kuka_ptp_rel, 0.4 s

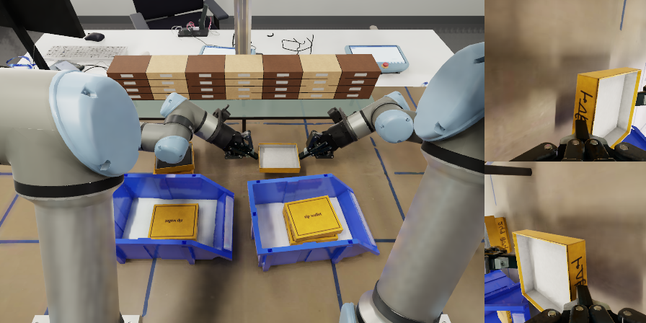R joints 74 -60 105 -112 -44 -24, 573 -197 67, -8 77 -63, -8 -64 -77, 0. L joints -98 -127 -102 -37 40 -12, 574 -42 67, -6 -77 -63, 9 -64 77, 0. Camera 0 0 759, 62 0 -78, 0 -100 0

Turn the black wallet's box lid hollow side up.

R: PTP_REL {A1 -0.08, A2 0.09, A3 0.07, A4 -0.13, A5 0.15, A6 -0.05}
L: PTP_REL {A1 0.02, A2 -0.08, A3 -0.05, A4 0.10, A5 -0.13, A6 0.05}
